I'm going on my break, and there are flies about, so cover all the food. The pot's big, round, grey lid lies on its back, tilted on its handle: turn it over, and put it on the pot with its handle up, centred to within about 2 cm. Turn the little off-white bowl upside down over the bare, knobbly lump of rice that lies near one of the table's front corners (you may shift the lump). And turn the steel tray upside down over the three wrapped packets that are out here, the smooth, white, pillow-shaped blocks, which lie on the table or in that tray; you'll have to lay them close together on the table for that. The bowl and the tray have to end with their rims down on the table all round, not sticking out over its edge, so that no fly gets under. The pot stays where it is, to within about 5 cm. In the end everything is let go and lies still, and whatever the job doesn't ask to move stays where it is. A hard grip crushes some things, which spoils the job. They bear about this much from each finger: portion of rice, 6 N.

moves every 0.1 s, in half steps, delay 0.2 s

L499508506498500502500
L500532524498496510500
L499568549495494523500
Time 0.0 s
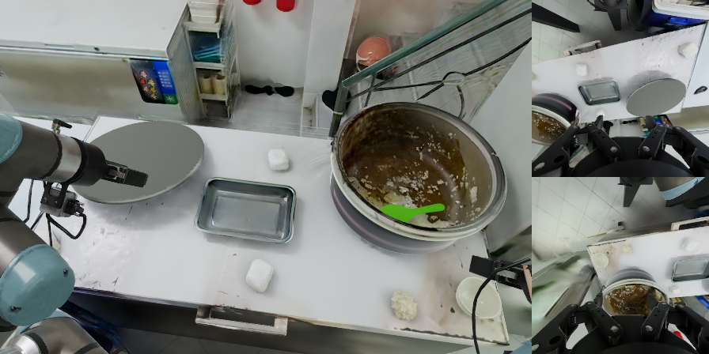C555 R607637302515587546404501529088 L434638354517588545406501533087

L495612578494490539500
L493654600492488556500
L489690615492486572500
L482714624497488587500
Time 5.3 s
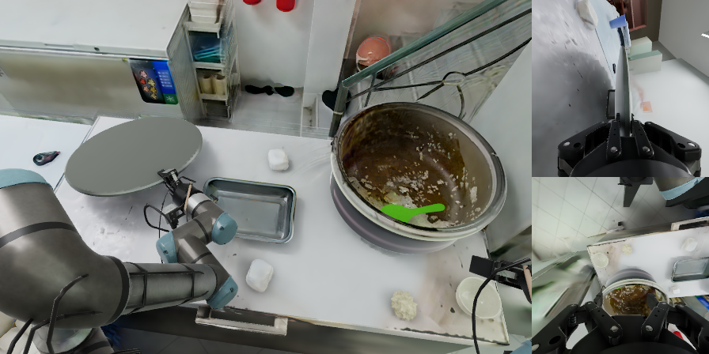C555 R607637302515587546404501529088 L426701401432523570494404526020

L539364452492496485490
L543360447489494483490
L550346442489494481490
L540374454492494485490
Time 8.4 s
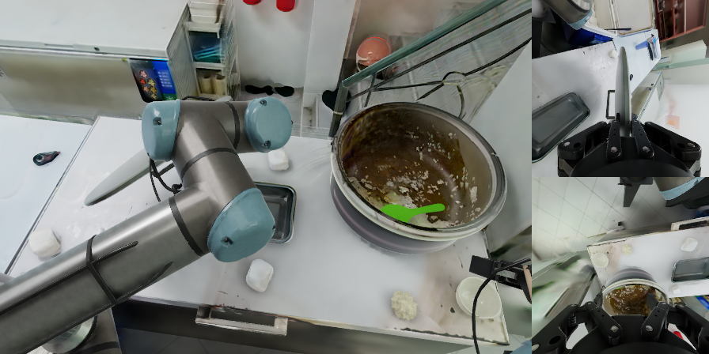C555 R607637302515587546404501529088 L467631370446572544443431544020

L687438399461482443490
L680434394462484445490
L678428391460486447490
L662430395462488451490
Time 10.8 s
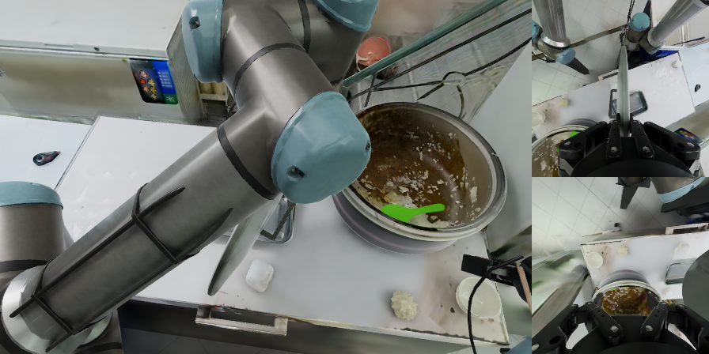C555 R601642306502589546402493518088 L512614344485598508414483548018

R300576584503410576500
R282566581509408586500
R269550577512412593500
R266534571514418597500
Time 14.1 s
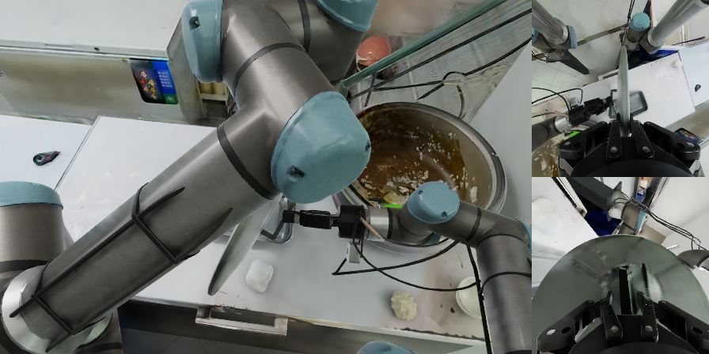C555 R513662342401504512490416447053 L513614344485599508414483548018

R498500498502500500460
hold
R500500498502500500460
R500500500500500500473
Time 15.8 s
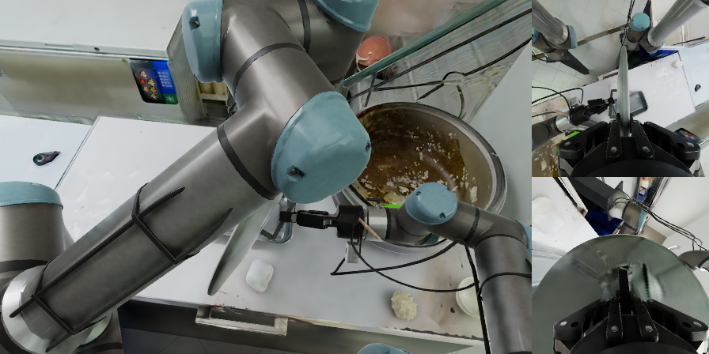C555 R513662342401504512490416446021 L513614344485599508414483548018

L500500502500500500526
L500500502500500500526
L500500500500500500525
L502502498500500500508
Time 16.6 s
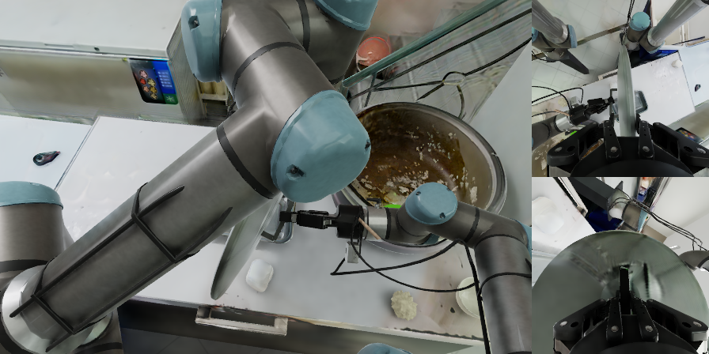C555 R513662342401504512490416446021 L513614345485598508414483548044

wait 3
L504472497500500500540
L507448495500500500540
L511424494500500500540
L513410494500500500540
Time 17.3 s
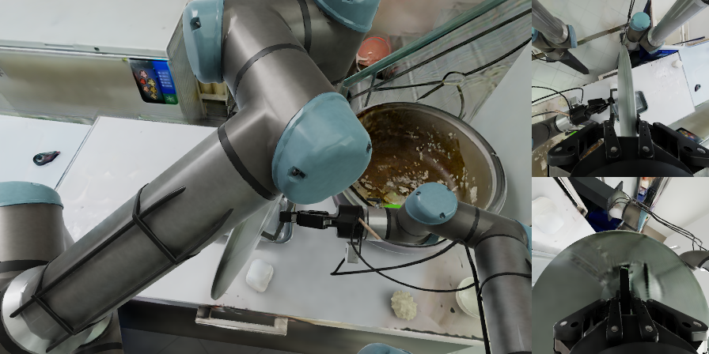C555 R513662342401504512490416446021 L513613344485598508414483548044

L509428495500500500536
L506450497500500500520
L504472497500500500505
L502488500
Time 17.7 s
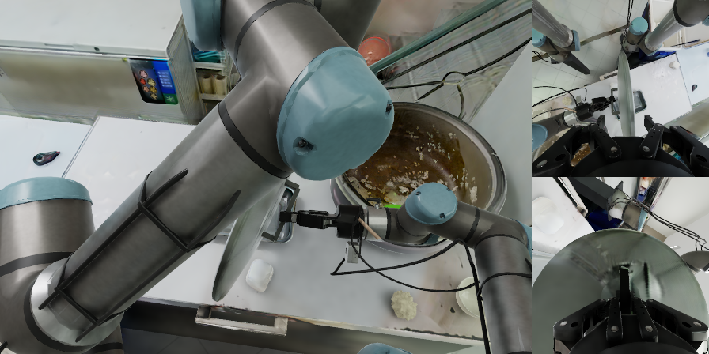C555 R513662342401504512490416446021 L514603343485599508414483548083

L502494500
hold
hold
hold
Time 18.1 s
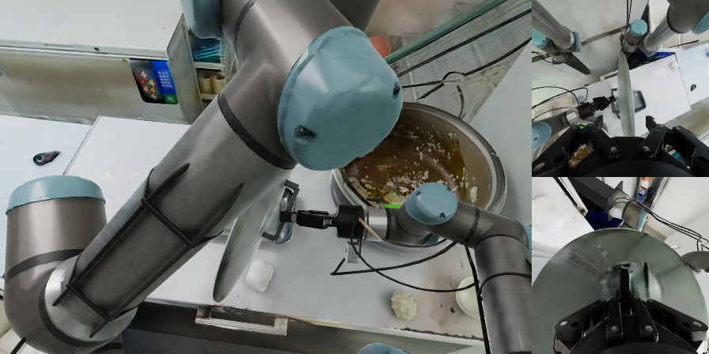C555 R513662342401504512490416446021 L515602343485599508414483548088

hold
R504494499488510500490
R510488497476520502490
R514482496464528501490
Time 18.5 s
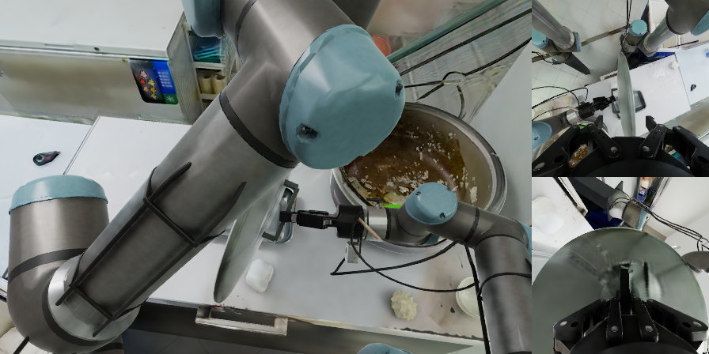C555 R513662342401504513490416446021 L515602343485599508414483548088

R518478495456534503490
R518474495452538503490
R518474495450538503490
R519472495448540504490
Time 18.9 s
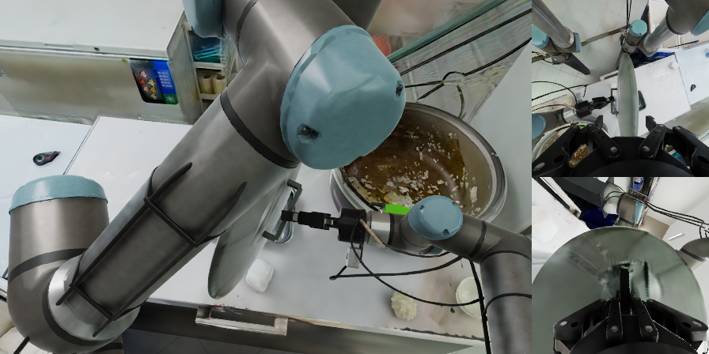C555 R514660342403507523485409462021 L515602343485598508414483548088

R519472495448540504490
R519470493448540504490
R519470493448540504490
R519468493446542504490
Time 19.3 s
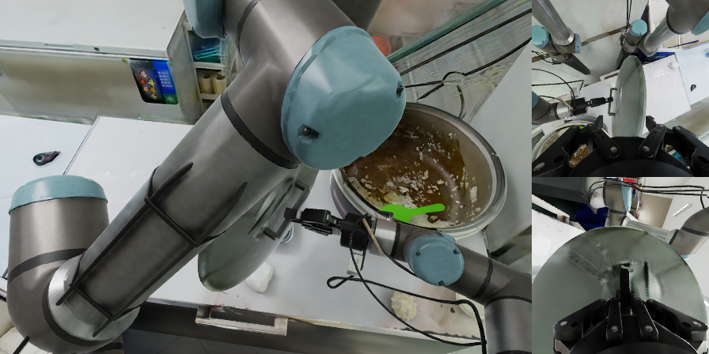C555 R516658341407512536481403484021 L515602343485599508414483548088

R521466491444546504490
R521466491440548505490
R523464489438550505490
R523462489436552503490
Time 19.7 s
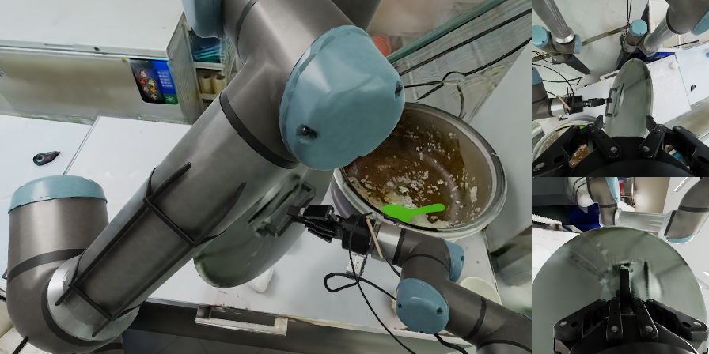C555 R518655341412519544481402504021 L515602343485599508414483548088

R525462488434554504490
R525462490436554503490
R525464492438554505490
R523466493442550505490
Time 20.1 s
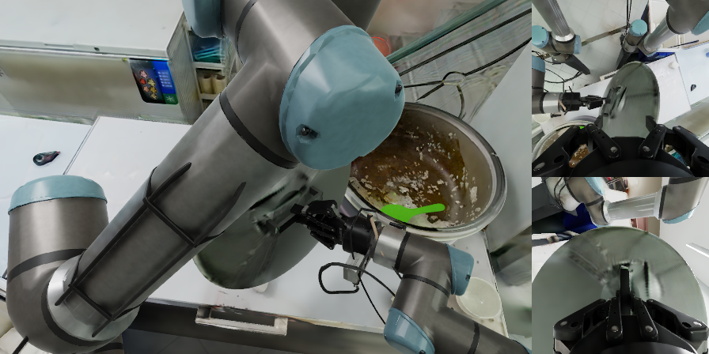C555 R520652339421530553485406530021 L515602343485599508414483548088

R523468493446546504490
R518474495460534502490
R512482496474522502490
R506490497484512500490
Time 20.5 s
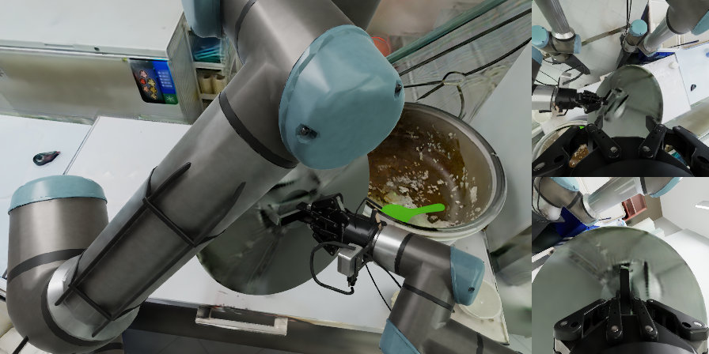C555 R523649338432543559495416554021 L515602343485599508414483548088

R504494497492506501490
R502496500
hold
hold
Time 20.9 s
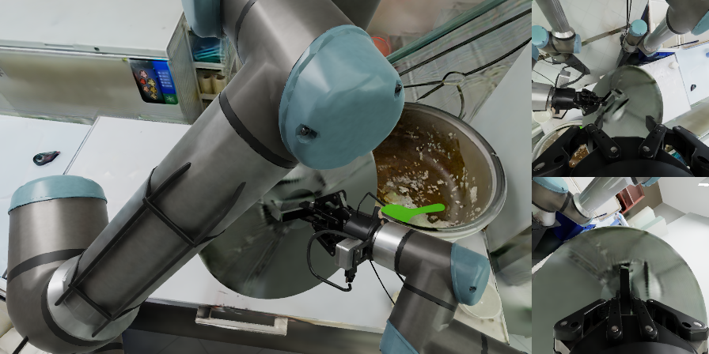C555 R524648338435546560498420560021 L515602343485599508414483548088

hold
hold
hold
R503498506
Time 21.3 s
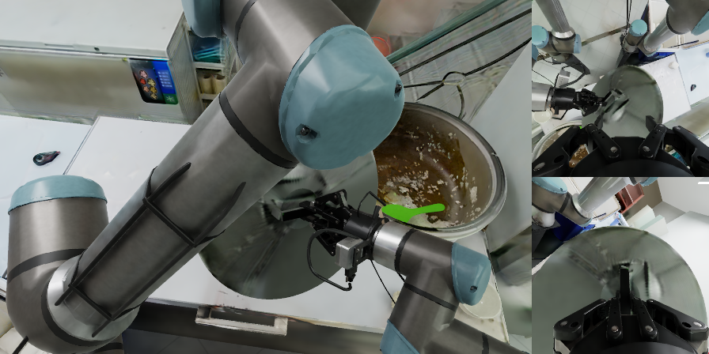C555 R524647338435547560499420560021 L515602343485599508414483548088

R517496520496504501490
R536490541488508502490
R563486568478514501490
R593484595468520503490
R619484620460526504490
R644488640452532505490
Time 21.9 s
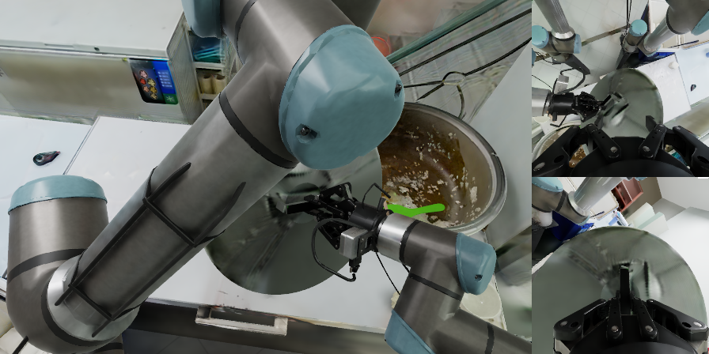C555 R529646344437550560501424565021 L515602343485599508414483548088

R667496657446536506490
R686506666440540505490
R702520672436544505490
R659522632450534503490
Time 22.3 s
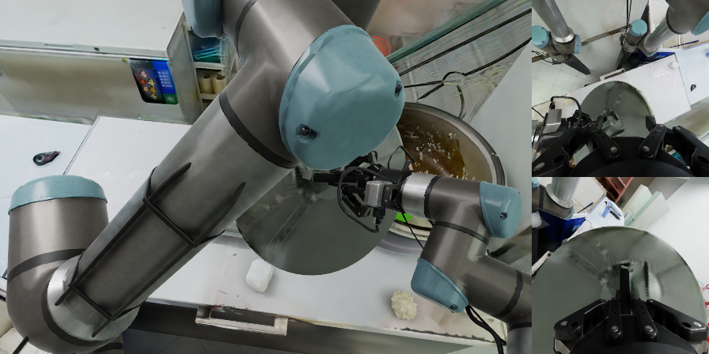C555 R546644361443560556512438578021 L515602343485599508414483548088

R665534629450536503490
R672546626450538503490
R689562630444542502490
R701576628442544503490
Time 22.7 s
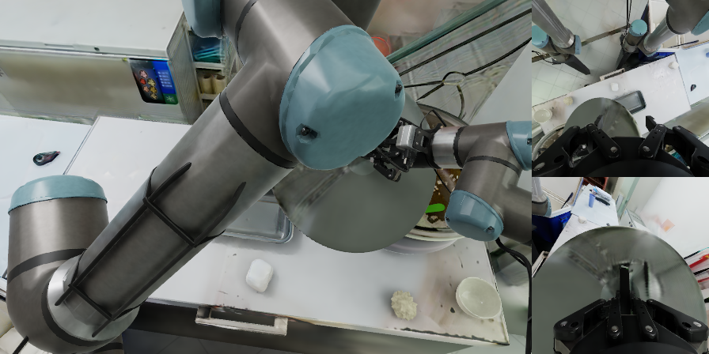C555 R567647378451571550526457587021 L515602343485599508414483548088

R702588620441544501490
R693596605443542500490
R677600589447540498490
R658598572453536499490
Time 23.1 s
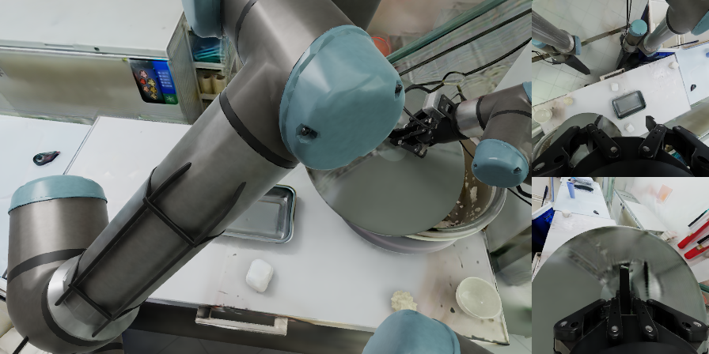C555 R591655394458582540542479588021 L515602343485599508414483548088

R634590555459532498490
R607576541467526499490
R579558527475518498490
R551538515484512498490
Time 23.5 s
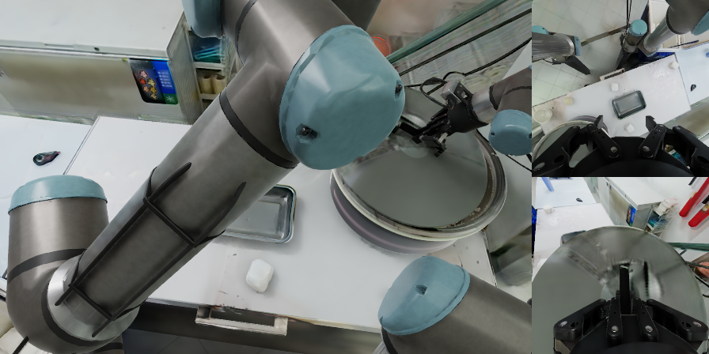C555 R609666402464589529555495583021 L515602343485599508414483548088

R529524508492506499490
R515514504
R508508501
R504506499
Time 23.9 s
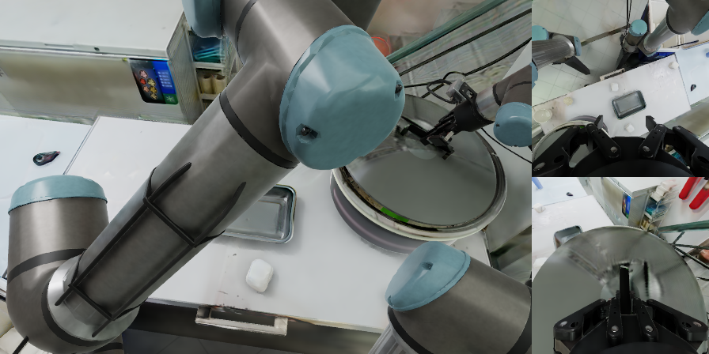C555 R615670404466591525559500581021 L515602343485599508414483548088

R504504499
R502504500
hold
hold
hold
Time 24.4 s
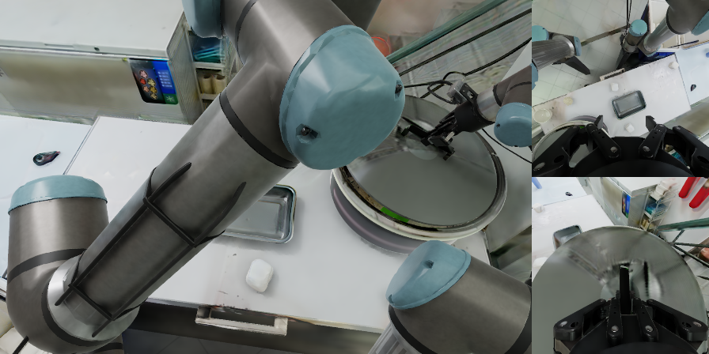C555 R615671404466591525559500581021 L515602343485599508414483548088

hold
R502512498496500486490
R506524497492500473490
R506524497491500469490
R504526497494500475490
R502528500495500482490
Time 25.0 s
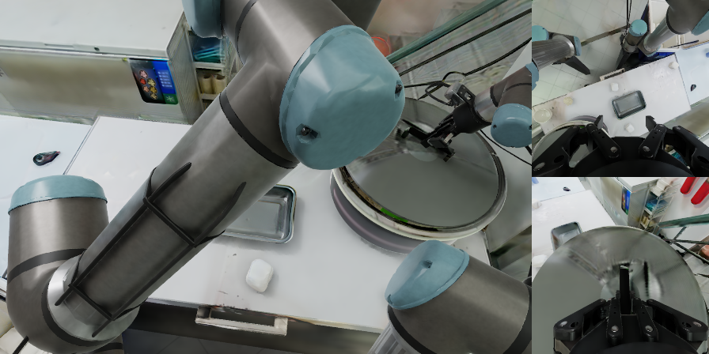C555 R616673404471593523559498581021 L515602343485599508414483548088

R500522500499500490527
R498514500499500496527
R498506500502500498527
R498502500500500500527
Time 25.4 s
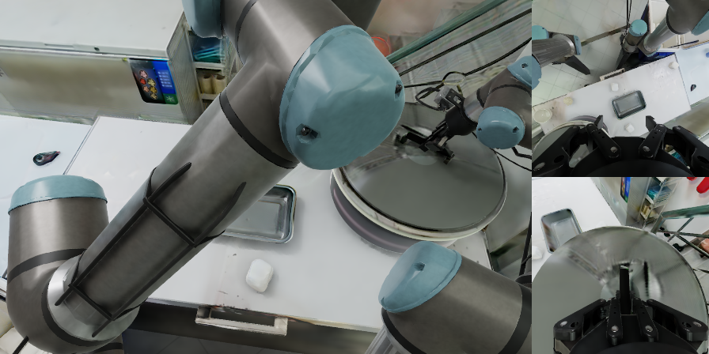C555 R616677404478595521559496581021 L515602343485599508414483548087

R498500500500500500522
R498498500500500500508
hold
hold
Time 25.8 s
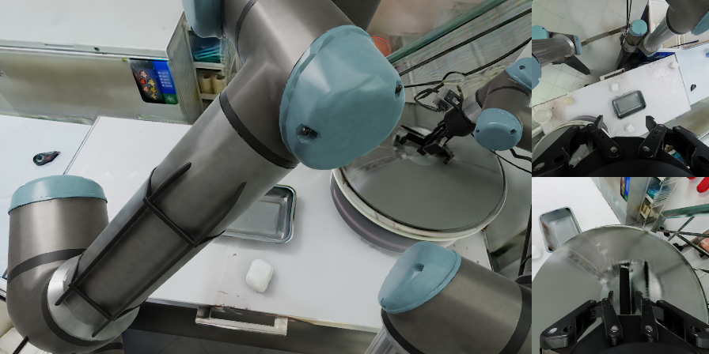C555 R616677404478595521559496581048 L515602343485599508414483548087

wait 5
R509462491500500500539
R518424483500500500539
R537390462500500500539
R554368443500500500539
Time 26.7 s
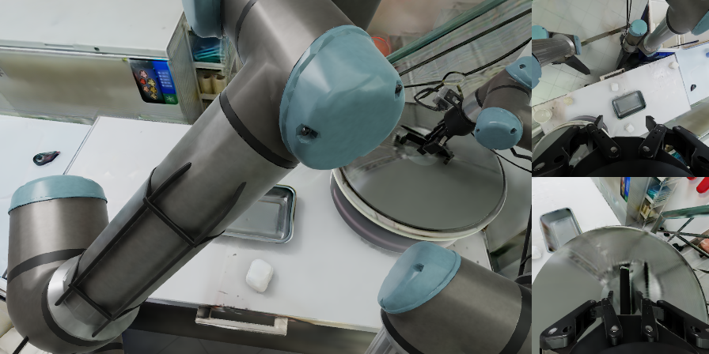C555 R616675403478595521559496581049 L515602343485599508414483548087

R566356429500500500528
R573350420500500500514
R557384437
R559384435
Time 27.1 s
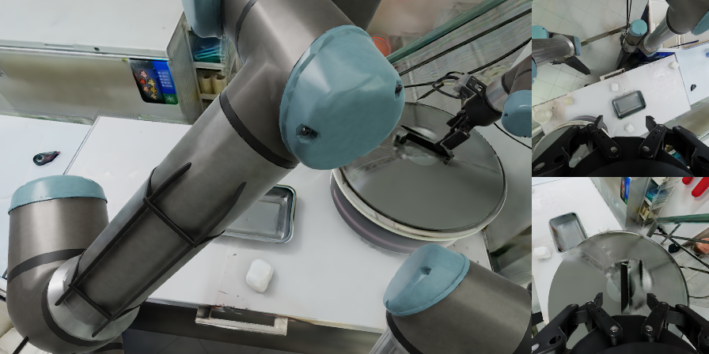C555 R623658397478595521559496581087 L515602343485599508414483548087

R561380432
R549406446
R535434462
R521466479
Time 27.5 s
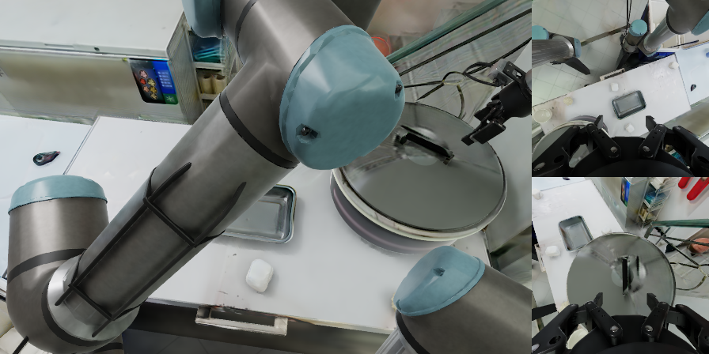C555 R630643389479595521559495581087 L515602343485599508414483548087

R511486490
R505496495
hold
R502504502
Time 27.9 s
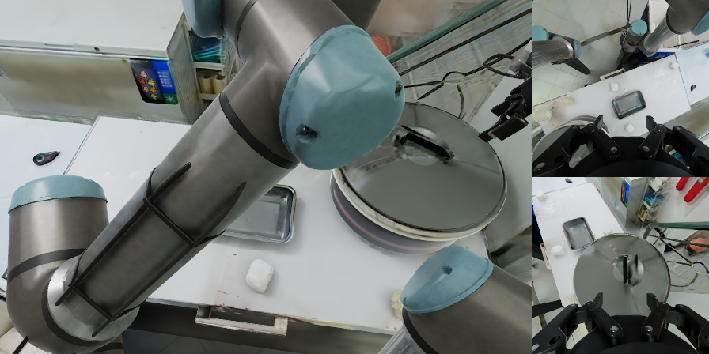C555 R632639386478595521559495581087 L515602343485599508414483548087

R500504502
R498504502
R498504502
hold
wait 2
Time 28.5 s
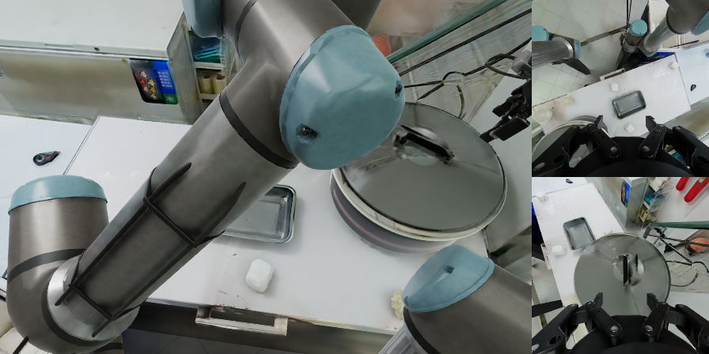C555 R633639386478595521559496581087 L515602343485599508414483548087

hold
hold
hold
R500496498
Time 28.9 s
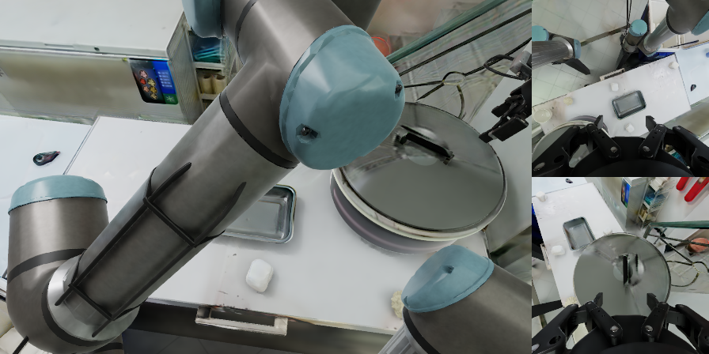C555 R633639386478595521559496581087 L515602343485599508414483548087

R504498497
R509506495
R521518489501500496500
R534532481501502494500
R548548473501504492500
R559562463501504490500
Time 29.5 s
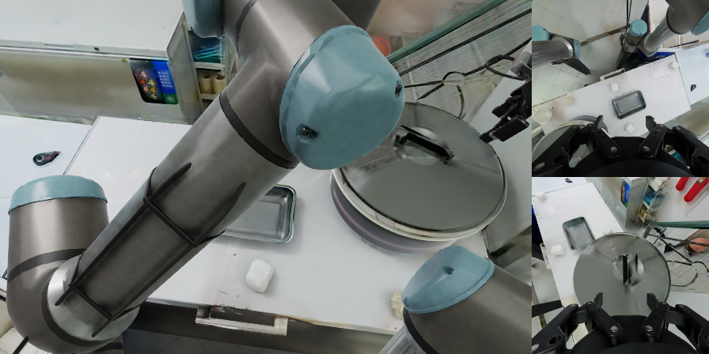C555 R634640385479595521559495581087 L515602343485599508414483548087

R569578449501506490500
R573592437500506488500
R577606422500508486500
R575620408500508486500
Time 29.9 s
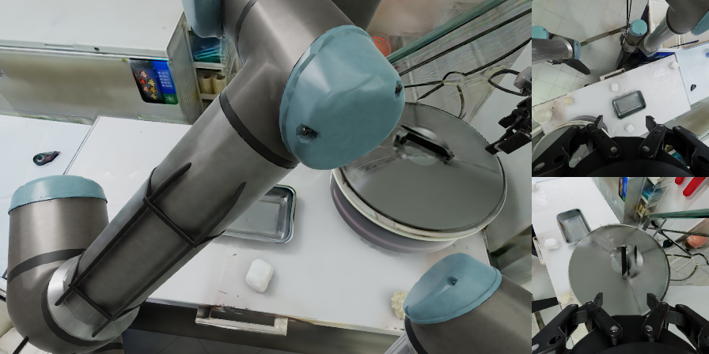C555 R641648381483596522560492579087 L515602343485599508414483548087

R571630392498510484500
R563642379498510484500
R553650365497510482500
R541656352497510482500
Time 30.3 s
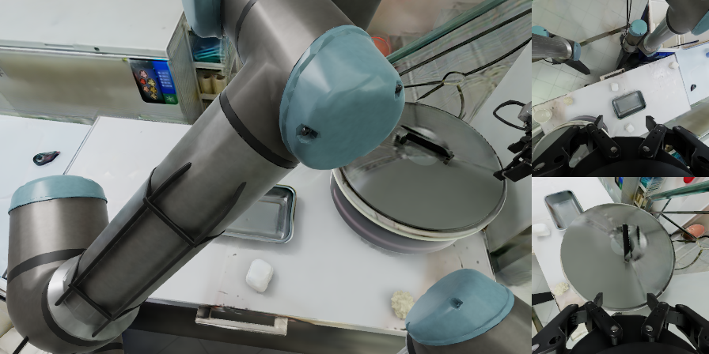C555 R650662370490597522563488577087 L515602343485599508414483548087

R527660342497510482500
R512660332497512482500
R496660327495512482500
R482656325495512482500
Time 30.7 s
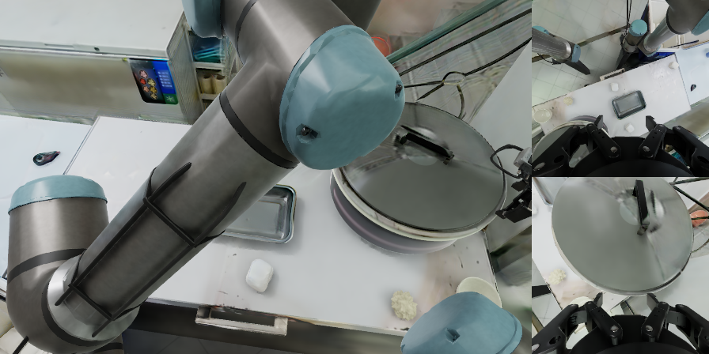C555 R655681352498598522565484575087 L515602343485599508414483548087

R468650327495510482500
R457642331495510482500
R448632338494510485500
R443620349494510487500
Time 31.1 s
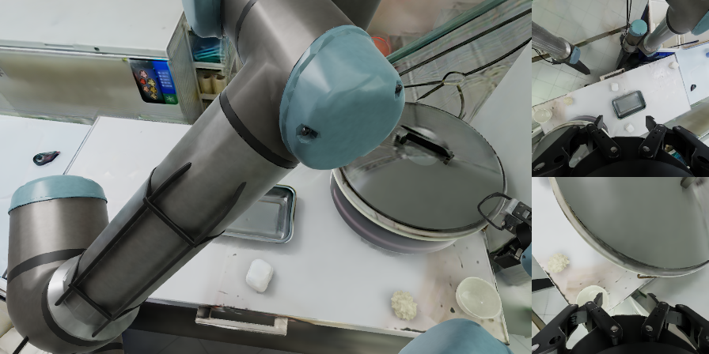C555 R652699332507598520567481572087 L515602343485599508414483548087

R441608361494508489500
R441594377495508491500
R446578395497506490500
R453562416497506492500
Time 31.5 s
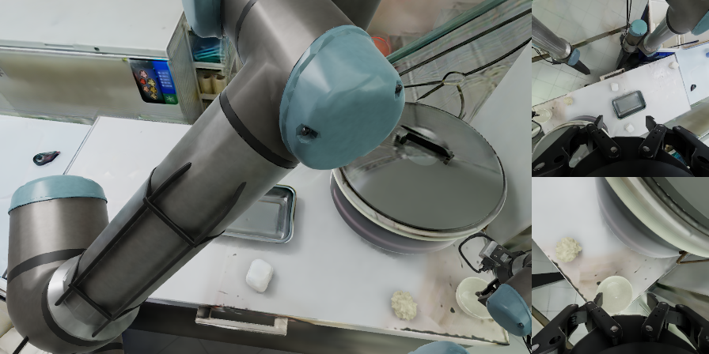C555 R646713314513598518569478570087 L515602343485599508414483548087

R465544439497504494500
R478528461
R489516477
R494510489
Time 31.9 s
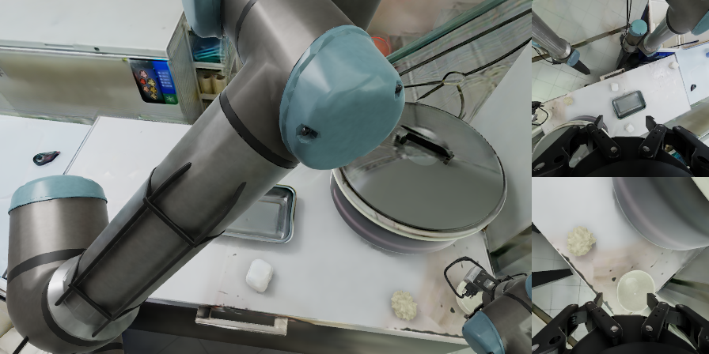C555 R640720304516597516569477568087 L515602343485599508414483548087

R499506494
R499504496
hold
hold
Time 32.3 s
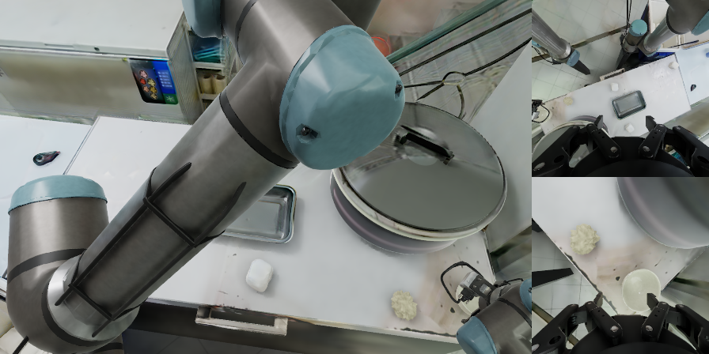C555 R639721303517597516570477568087 L515602343485599508414483548087

hold
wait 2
R502512502500500500460
R503522506500500500460
R505534507500500500460
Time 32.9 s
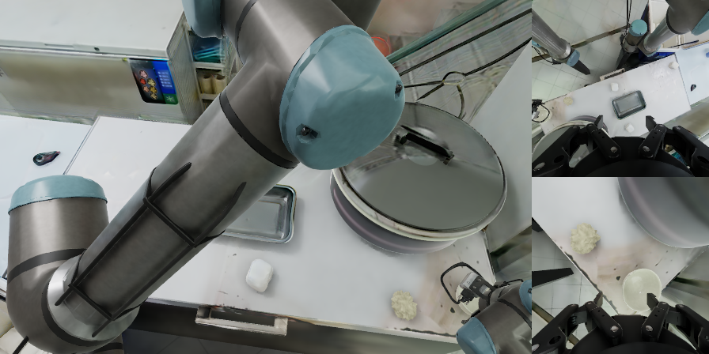C555 R639722303517597516570477568087 L515602343485599508414483548087

R505542507
R505546507500500500460
R505548507500500500473
R505544507500500500487
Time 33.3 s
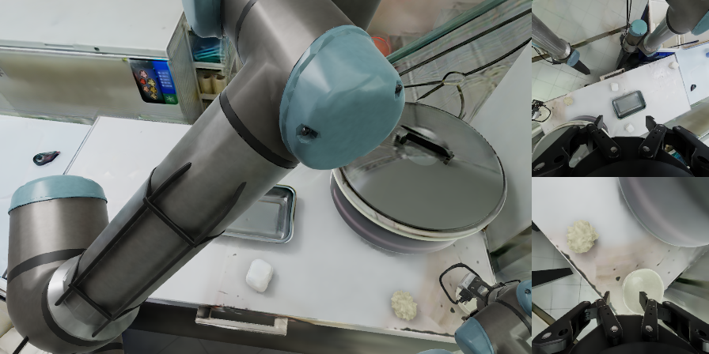C555 R640726304517597516570477568049 L515602343485599508414483548087

R503534506500500500460
R501522504500500500461
R501512504500500500465
R500506502502500500465
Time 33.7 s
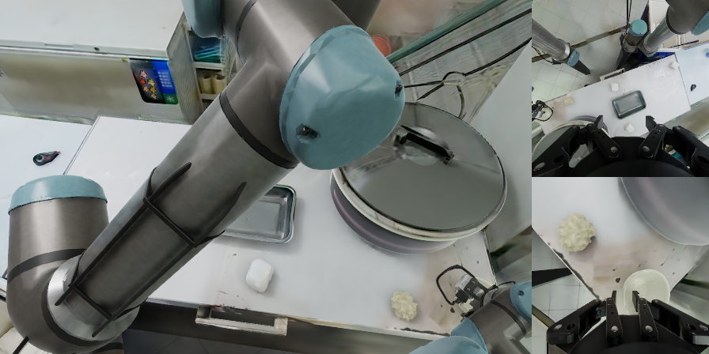C555 R641731304517597516569477568035 L515602343485599508414483548087

R498502502502500500476
R498502502500500500490
hold
hold
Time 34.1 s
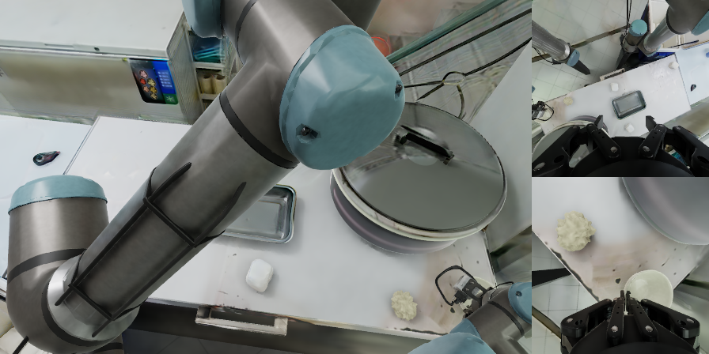C555 R641731304517597516569477568004 L515602343485599508414483548087

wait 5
R500464498
R500428498
R479396507503502518496
R456376515503504534496
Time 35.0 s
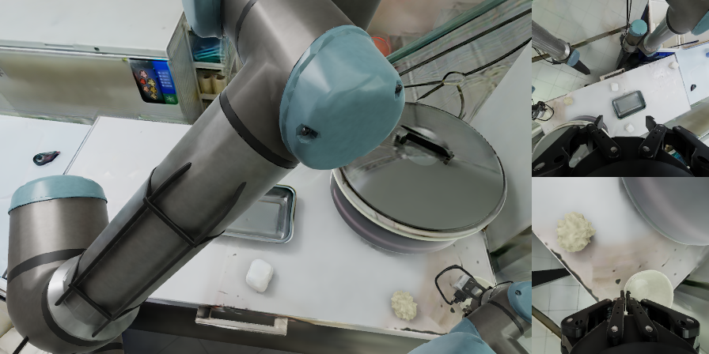C555 R641730305516597515570478568004 L515602343485599508414483548087

R433368522505506550496
R419364526507506560496
R409360528505508564496
R407360530506508566496
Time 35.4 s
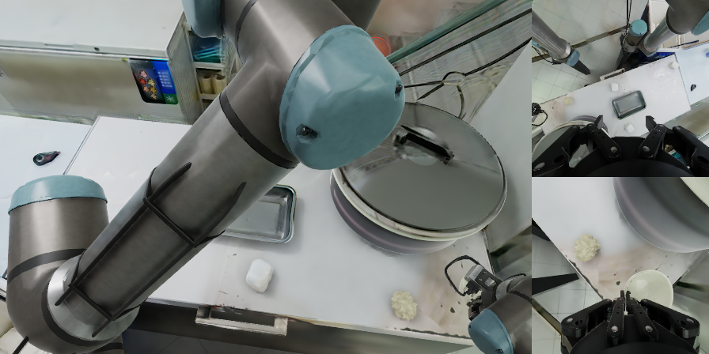C555 R635715307502599516573487567004 L515602343485599508414483548087

R405358530506510568496
R405358530506510568496
R405358530506510570496
R406356532506510570496
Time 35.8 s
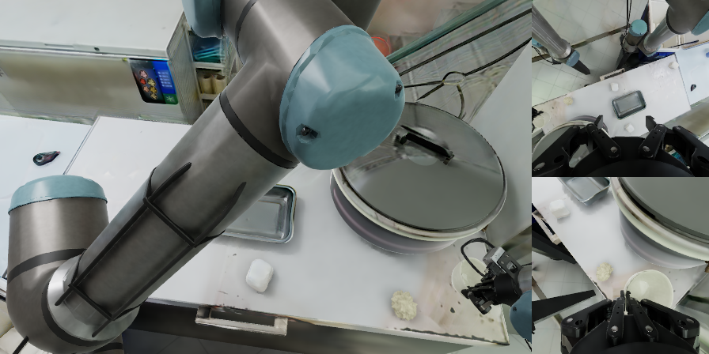C555 R624699310475595519576507565004 L515602343485599508414483548087

R406358532506508570496
R408358532506508570496
R408358532506508568496
R410358534506510568496
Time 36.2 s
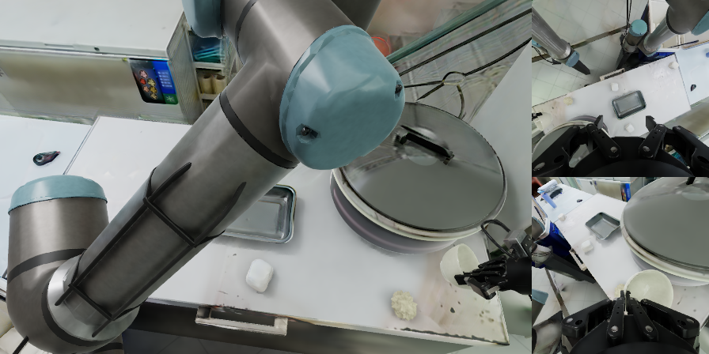C555 R613682314450584522573528562004 L515602343485599508414483548087

R410358534504510568496
R410358534504510570496
R433392526504508552496
R454426519503506536496
